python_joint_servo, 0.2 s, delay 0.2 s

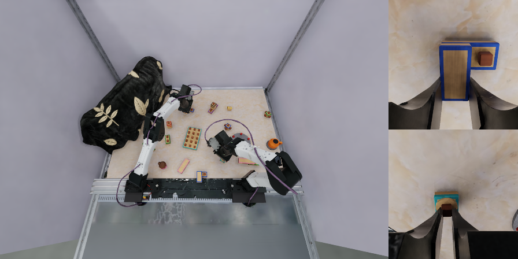R joints 37 74 35 -36 -4 -18, 163 -181 32, 15 21 -97, 82 -57 0, 12. L joints -25 148 133 -47 -3 -4, 525 64 27, 43 -16 -89, -35 -94 -1, 31. Camera -150 -21 979, 48 2 -88, 1 -100 -2
right.servo_j([0.645, 1.294, 0.608, -0.623, -0.070, -0.313])
right.gripper.move(0.012)
left.servo_j([-0.442, 2.586, 2.321, -0.826, -0.060, -0.062])
left.gripper.move(0.031)

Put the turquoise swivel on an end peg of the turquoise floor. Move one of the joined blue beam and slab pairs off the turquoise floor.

right.servo_j([0.649, 1.281, 0.730, -0.790, -0.072, -0.321])
right.gripper.move(0.000)
left.servo_j([-0.433, 2.273, 1.948, -0.667, -0.060, -0.069])
left.gripper.move(0.000)
